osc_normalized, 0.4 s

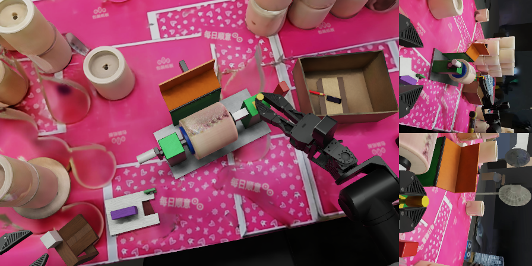R 462 -208 192, 83 48 -28, 51 -86 1, 18. L 243 400 242, 43 -85 -31, -89 -45 1, 60. Camera 213 28 1021, 24 -6 -97, -25 -97 0

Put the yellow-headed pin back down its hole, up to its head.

[-0.019, -0.006, -0.040, 0.003, -0.003, -0.001, 1.00, 0.000, 0.000, 0.000, 0.000, 0.000, 0.000, -0.11]
